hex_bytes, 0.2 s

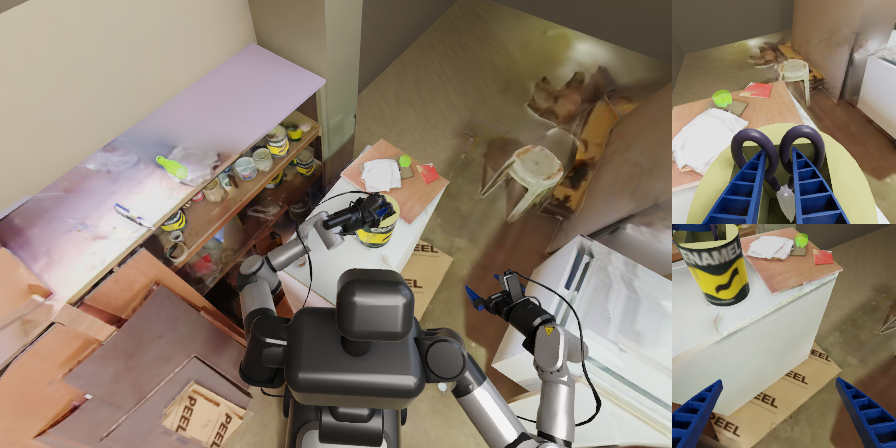R 469 1025 343, -28 60 75, 94 0 35, 102. L 178 1059 657, 76 35 55, 56 6 -82, 23. Camera 1245, 0 88 48, 100 0 0

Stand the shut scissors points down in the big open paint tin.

8008008008008008000007AE8008137FF7FC7FDFFF
